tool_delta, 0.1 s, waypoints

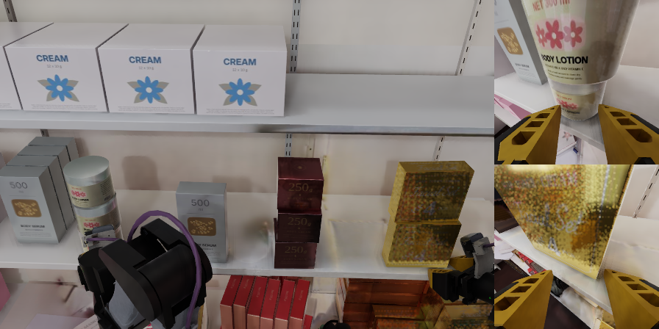R 428 645 643, -48 29 83, 87 4 49, 65. L -316 628 674, -36 14 92, 93 1 37, 45. Camera 662, 0 51 86, 100 0 0

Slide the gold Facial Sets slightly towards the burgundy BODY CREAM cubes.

R509503515495499498499 L501498509500500499499
